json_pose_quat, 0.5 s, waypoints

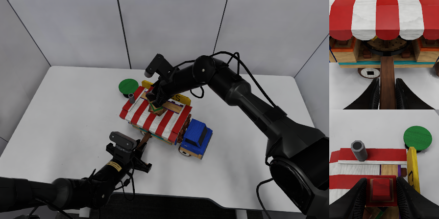R 404 58 221, 25 66 -71, 93 -36 -1, 31. L 274 87 111, 79 -35 -50, -40 -92 0, 17. Camera 20 -8 695, 56 4 -83, 7 -100 0
{"right": {"position": [0.404, 0.058, 0.221], "rotation": [0.218, -0.765, -0.519, -0.312], "gripper": 0.031}, "left": {"position": [0.274, 0.087, 0.111], "rotation": [0.103, 0.849, -0.175, 0.488], "gripper": 0.017}}

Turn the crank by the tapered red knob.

{"right": {"position": [0.379, 0.074, 0.221], "rotation": [0.218, -0.766, -0.517, -0.313], "gripper": 0.000}, "left": {"gripper": 0.000}}
